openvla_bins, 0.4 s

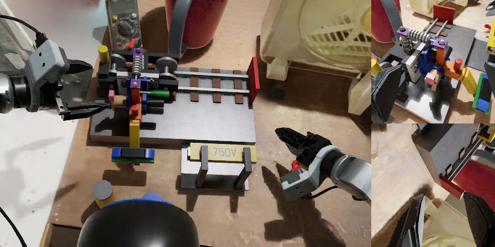R 194 28 718, -53 -37 77, -55 -54 -64, 38. L -156 -63 622, 81 -13 57, 41 82 -39, 81. Camera 716, 9 -46 -88

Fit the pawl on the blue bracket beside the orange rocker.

141 165 126 124 181 66 117 128 128 128 128 128 128 255
